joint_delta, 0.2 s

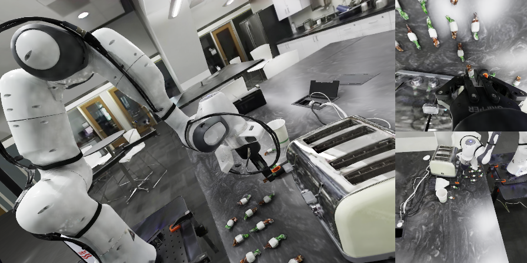R joints 1 22 -3 -140 -12 171 22, 517 -14 65, 14 -6 -99, 23 97 -2, 23. Camera 309 -533 512, 13 94 -31, 84 -27 -47

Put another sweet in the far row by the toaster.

R412458541433512540425477
